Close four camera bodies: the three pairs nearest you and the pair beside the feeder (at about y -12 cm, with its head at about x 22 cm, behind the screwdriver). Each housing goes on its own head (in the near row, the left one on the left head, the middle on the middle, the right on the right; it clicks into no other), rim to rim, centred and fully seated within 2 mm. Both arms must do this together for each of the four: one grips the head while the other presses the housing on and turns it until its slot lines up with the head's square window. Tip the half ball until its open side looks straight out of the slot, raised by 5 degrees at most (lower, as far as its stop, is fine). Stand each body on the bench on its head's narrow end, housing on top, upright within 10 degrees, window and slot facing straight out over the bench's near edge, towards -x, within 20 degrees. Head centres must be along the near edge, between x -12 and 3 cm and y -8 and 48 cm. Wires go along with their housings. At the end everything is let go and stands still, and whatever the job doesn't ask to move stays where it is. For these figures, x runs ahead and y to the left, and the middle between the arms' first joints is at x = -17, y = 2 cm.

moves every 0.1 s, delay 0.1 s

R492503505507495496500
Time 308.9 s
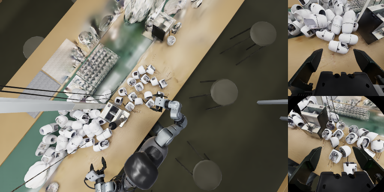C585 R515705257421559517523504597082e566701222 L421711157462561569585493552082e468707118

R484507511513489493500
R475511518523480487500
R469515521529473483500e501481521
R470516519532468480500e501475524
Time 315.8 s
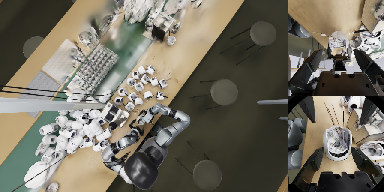C585 R498735224438561450430487571069e568694227 L495723217528585544436482575082e447684177

hold
hold
L501508504503500500500
L502517507505499500500
L503521510505499501500
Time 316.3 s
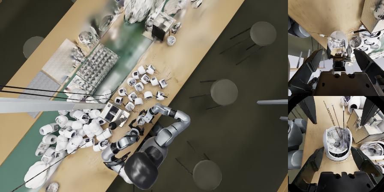C585 R498735224438561450430487571069e568694227 L494725219528584546435481574082e448685177

L505520510503501501500e504508502
L505516509e503502503
L504514507
L502509504500500500492
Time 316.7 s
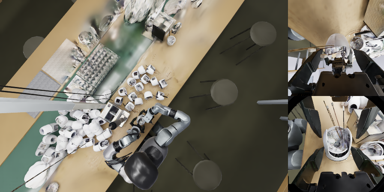C585 R498735224438561450430487571069e568694227 L496731222527583548436478573082e449689177

L502505502500500500492
L501503499500500500460
L500502499500499500460
L500501500500499500460e498494500
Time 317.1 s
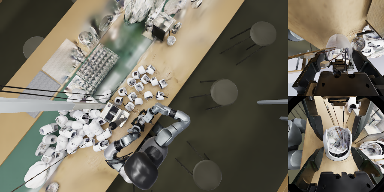C585 R498735225438561451431486571069e568694227 L497732222528583548436478574067e449689178

L500501500500499500460e498493500
R500501499500500500514 L499501500501499500460
R499501499500500500510
R499500499500500500508
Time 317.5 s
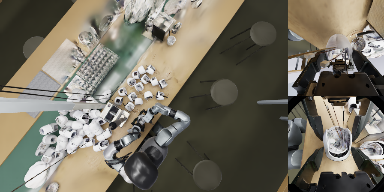C585 R498735224438561450430487571078e568694227 L496732222527583549435478573067e449688178

R500499500
R509491508
R518482516
R515474516501494498460 Le499492501
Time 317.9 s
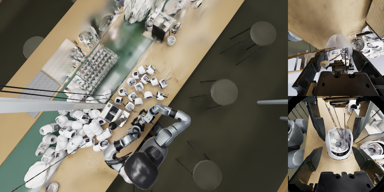C585 R501733225439561449430488570078e568691228 L496732222527583549435478573067e449687178

R506471513502489496460 Le499492501
R500480508502492497460
R500491504500498498460 L502501499
R500498502500501500467
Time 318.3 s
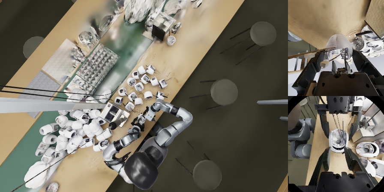C585 R503726228447564444423490563008e568686231 L496732222527583549436477573067e449686178

R500500503500501499484
R500500503
R499500503
R500501503
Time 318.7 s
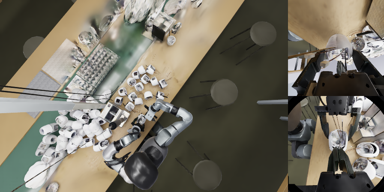C585 R503726228447564444423491563000e568686231 L496732222527583549435478573067e449686178

R500500502
hold
hold
hold
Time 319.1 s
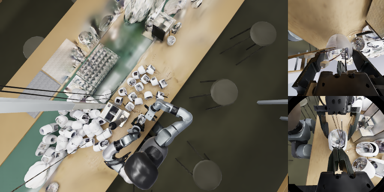C585 R503726229447564445423490563000e568686231 L496732222527583549435478573067e449686178

hold
R494507494501500500500
R487514488502499500500
R483521481502498499500
R482523479502498498500
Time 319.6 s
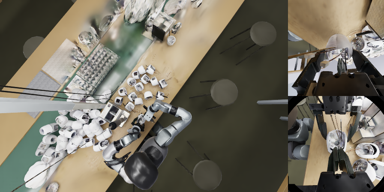C585 R499729226446565446423488563000e566688232 L496732222527583549435478573067e449686178

R487521481500498497500
R491517485
R494515487
R494514488
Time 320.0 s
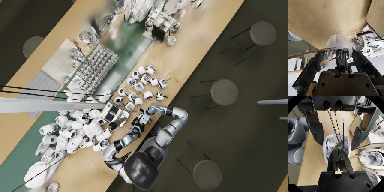C585 R495735221448566446422490562000e563693234 L496732222527583549435478573067e449685178

R496509492 Le499494501
R499505495 Le499494501
R498502496498499502500
R497500494495499504500
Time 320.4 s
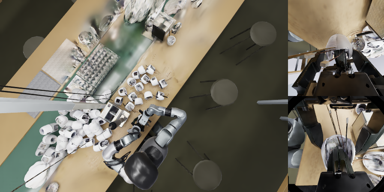C585 R493737220448566445422490562000e562695233 L496733222526583549436477573067e449684178

R496498492493498506500
R497496492492498507500 L501498501
R497494491491497507500 L502498501
R497492491491497507500 L502498501
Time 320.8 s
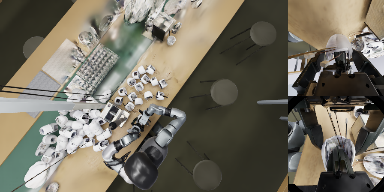C585 R492736218444557439422490562000e561697232 L496733222526583548435478573067e448684178

R497492491491497507500 L502499501
R498491491491497508500
R498490492491497509500
R498489493491497509500
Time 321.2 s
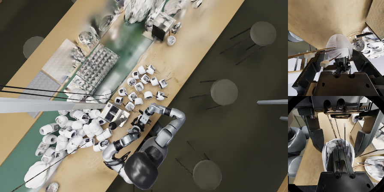C585 R492734217442548434422491562000e561699231 L496733222527583548435478573067e448684178

R498488493491497509500
R498487494491497509500
R498490494494498507500 Le499494501
R498491494496498506500 Le499495501
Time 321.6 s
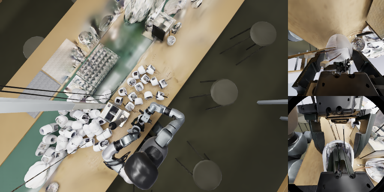C585 R492733217440539431423492563000e561700230 L496732222527583549436478573067e448684178

R502492499499498504500
R506492504500498503500 L499501499
R510490510502498501500 L499501499
R514491516503499499500 L497503497
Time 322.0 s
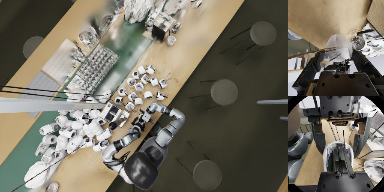C585 R494731219440538430422491562000e562698231 L497732223528582550435478573067e448683178

R520487523505500497500 L497503497
R524483528507500496500 L498502498
R518483530513499498540 L498502498
R510484530518497501540 L498502499
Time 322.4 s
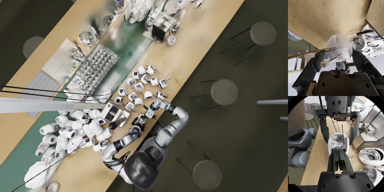C585 R502727228443548434421491561010e564691233 L497732222527582550435477573067e448683178

R495494528532493501540e498477513 L494491493494498494490
R486503528544489498540e494477516 L490481487489495488490
R482508531550483496539 L487470484484488481490
R482509537549481496524 L492467481481486477490
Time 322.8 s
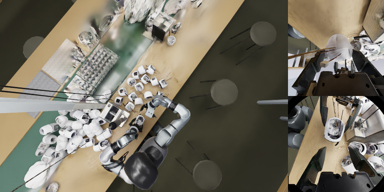C585 R498726240452578460413465536077e562682239 L492726218534585541427497568067e445678173

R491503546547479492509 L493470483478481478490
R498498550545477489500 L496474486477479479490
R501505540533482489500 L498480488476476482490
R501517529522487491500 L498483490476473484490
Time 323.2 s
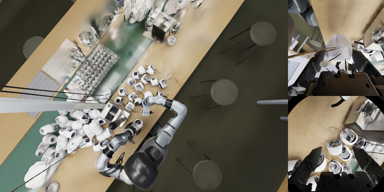C585 R495725255466594492406465496081e556680244 L489718213543585529414529543067e442672169

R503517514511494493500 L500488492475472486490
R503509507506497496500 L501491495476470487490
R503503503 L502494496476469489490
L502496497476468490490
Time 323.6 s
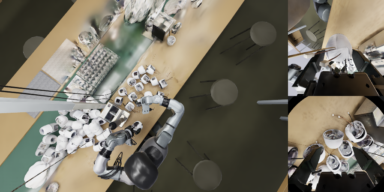C585 R496729257470595496405470491081e554680245 L489716211545587521411545507067e442668168

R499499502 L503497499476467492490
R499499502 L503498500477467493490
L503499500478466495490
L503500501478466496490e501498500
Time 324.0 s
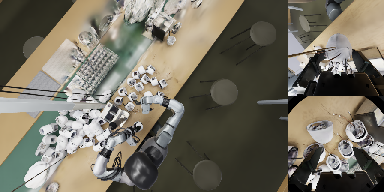C585 R496729258471596497405470490081e554680245 L489715211544588516420547461067e443664168

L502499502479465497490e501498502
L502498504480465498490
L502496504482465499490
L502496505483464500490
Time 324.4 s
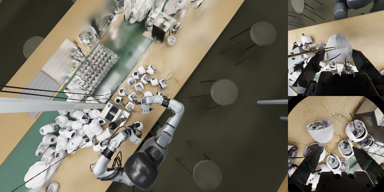C585 R496729258470596497405470490081e554680245 L489715212540591512446534423067e444662169

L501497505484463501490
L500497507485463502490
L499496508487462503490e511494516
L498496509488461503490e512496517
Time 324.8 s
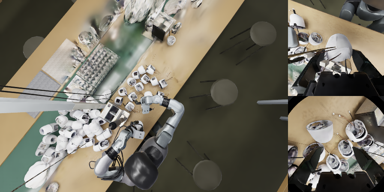C585 R496729258470596497405470490081e554680246 L490715213532594510483516403067e448657174

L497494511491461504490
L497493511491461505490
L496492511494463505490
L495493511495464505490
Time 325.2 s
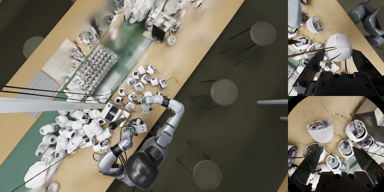C585 R496729258470596497405470490081e554680246 L490713216521597511526506404067e453656180

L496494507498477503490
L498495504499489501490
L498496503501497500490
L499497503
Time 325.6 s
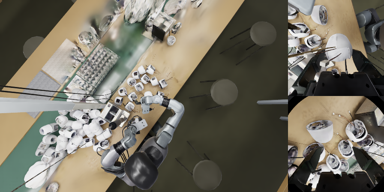C585 R496729258470596497405470490081e554680246 L489713217516598512543504410067e457655183

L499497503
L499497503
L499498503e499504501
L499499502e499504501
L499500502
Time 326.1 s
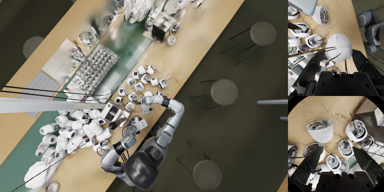C585 R496729258470596497405470490081e554680246 L489712218516598513544505410067e457655183

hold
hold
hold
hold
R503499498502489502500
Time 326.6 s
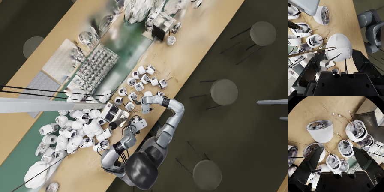C585 R496729258470595497405470488081e554679246 L489712218516598513544505410067e456656183

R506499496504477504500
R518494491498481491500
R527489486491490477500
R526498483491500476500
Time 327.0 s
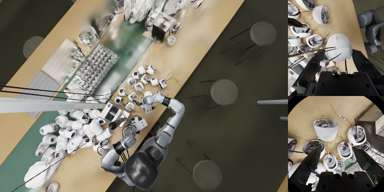C585 R499726256479598493407478470081e553678246 L489712218516598513544505410067e456656183

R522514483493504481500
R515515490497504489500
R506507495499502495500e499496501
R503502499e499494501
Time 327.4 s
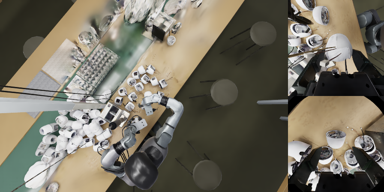C585 R505729252495599487404491474081e551676247 L489712218516598513544505410067e456656183

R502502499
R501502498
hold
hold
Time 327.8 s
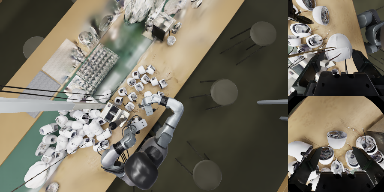C585 R505729252495599488404492474081e551675247 L489712218516598513544505410067e456656183

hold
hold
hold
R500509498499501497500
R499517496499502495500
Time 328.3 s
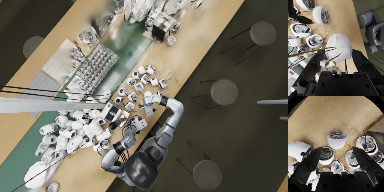C585 R505730251496599487404493474081e550676247 L489712218516598513544505410067e456656183

R500525497500501495500
R502528499501501496500
R501526499e495508501
R501523500e496505501
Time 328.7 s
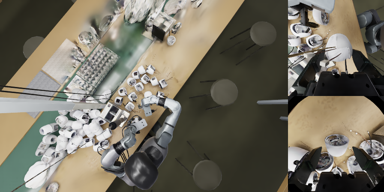C585 R504739249499599485403496475081e549681248 L489712218516598513544505410067e456656183

R502520500
R502517499
R501510500501500500495
R501505501501500500495
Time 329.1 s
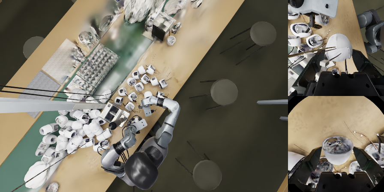C585 R505744249500599486403497475080e548683248 L489712218516598513544505410067e456656183

R500502501500500500460
R500501500500500500460
R500501500500500500460
R500501499500500500460
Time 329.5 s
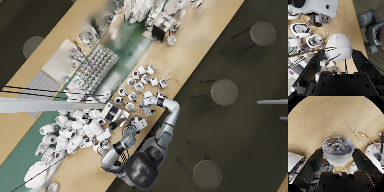C585 R505744250500599487403497476068e548683248 L489712218516598513544505410067e456656183

R497488496500501501460
R494474492499503502490
R489467487495515509490
R486468485491527516490
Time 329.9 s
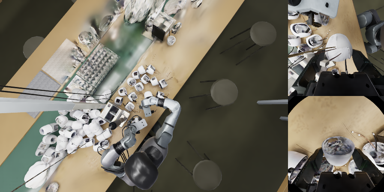C585 R504738247494599484401492487068e551677247 L489712218516598513544505410067e456656183

R484482487486537521490e519465490
R481494491484540525490e514474490
R481501492481542526490
R482502492479542526490
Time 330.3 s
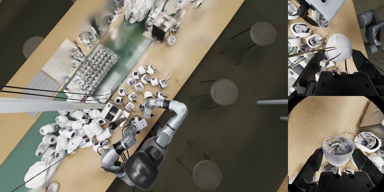C585 R503737243465591477409474532068e556670244 L489712218516598513544505410067e456656183

R481493488480540528490
R484488482481540528490
R486487472480536530490
R485488468478535532490
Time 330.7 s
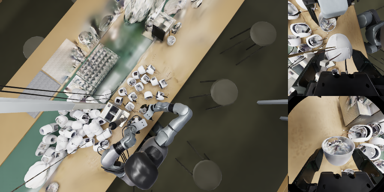C585 R500737238430569485448464577068e563672238 L489712218516598513544505410067e456656183

R488496464473530532490
R493503459470525530490e524559450
R489500466477515522490e512545461
R485494472484507514490
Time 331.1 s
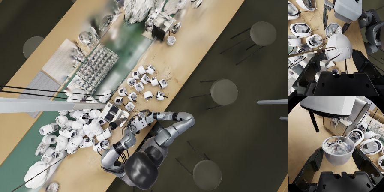C585 R495737227406535499492481598068e571687227 L489712218516598513544505410067e456656183

R489493481492500507490
R494495488495500504490
R500499492497499501490
R501498493
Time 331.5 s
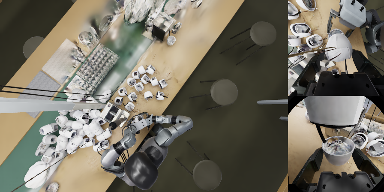C585 R491735224404529498494485599068e571692223 L489712218516598513544505410067e456656183

R501498493
R500498493
R499497494
R500498496
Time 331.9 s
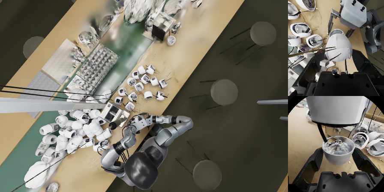C585 R492735223404529497493487599068e571692222 L489712218516598513544505410067e456656183

R500498498
hold
hold
hold
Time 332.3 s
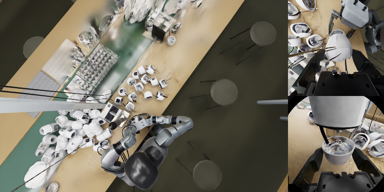C585 R492735223404529497493487599068e571692222 L489712218516598513544505410067e456657183

L501507502500498497490
L503515504501497493490
L504517505501497494490
L503515504501498497490
L501513503
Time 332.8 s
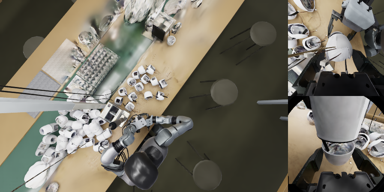C585 R492735223404529497493487599068e571692222 L490717219521597514547503412067e455661184

L502514502501500500490
L502512502501502500490
L502512502501503501490
L501509502502510502490
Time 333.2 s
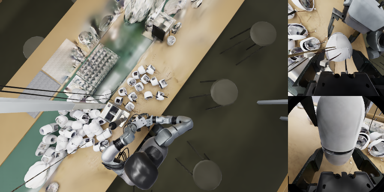C585 R492736223405530497493487599068e571692222 L491721220522596515546503411067e454664185

R499498500 L501506501503516503490
R498496499 L500503500504520504490
R498497499 L499501500505521504490
R499498499 L499500500503515503490
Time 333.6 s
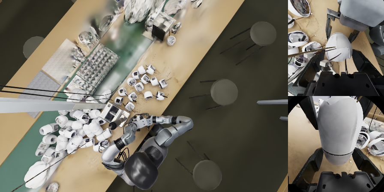C585 R492736223405530497493487599068e571692222 L491723221522597514527508404067e454663185

R499498499 L499499499502508501490
R499498499
hold
hold
